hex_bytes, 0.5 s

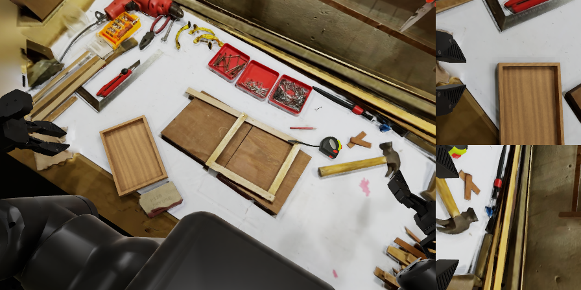R 512 636 105, 23 59 77, 96 0 -28, 108. L -439 663 207, 23 96 15, 37 5 -93, 33. Camera 771, 0 96 28, 100 0 0

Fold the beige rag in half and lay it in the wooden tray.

80080080080080080000050D89D8117895EA8A3BC6
